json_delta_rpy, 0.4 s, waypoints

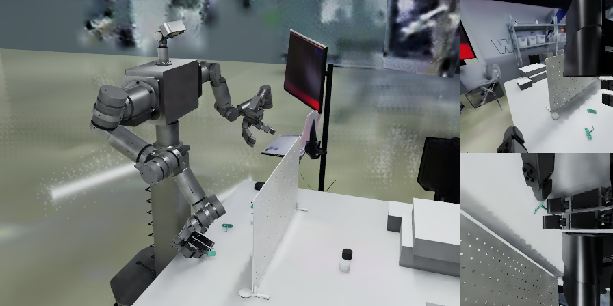R 282 -246 28, 74 11 -67, 6 -99 -10, 13, tips -109 -56 138, -102 -70 133, -77 -85 133, -51 -80 42, -35 -101 42. L 338 444 340, 92 0 -39, 14 -94 32, 168, tips -105 4 160, -204 187 112, -182 211 113, -47 84 41, -29 104 40. Camera 898 -1679 1015, -32 88 -34, 94 34 0

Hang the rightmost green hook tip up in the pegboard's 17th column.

{"right": {"position": {"x": 0.5, "y": 0.3, "z": 6.1}, "rotation": {"roll": -0.1, "pitch": -0.4, "yaw": -0.4}, "grip": 0.07, "ring": {"ring_x": -0.4, "ring_y": -0.3, "ring_z": -1.1}, "little": {"little_x": -0.4, "little_y": -0.2, "little_z": -1.1}}, "left": {"thumb": {"thumb_x": 0.0, "thumb_y": 0.3, "thumb_z": 0.0}, "index": {"index_x": 0.9, "index_y": -0.8, "index_z": 1.1}, "middle": {"middle_x": 0.8, "middle_y": -0.8, "middle_z": 1.1}, "ring": {"ring_x": -0.5, "ring_y": 0.4, "ring_z": -1.6}, "little": {"little_x": -0.2, "little_y": 0.1, "little_z": -0.6}}}
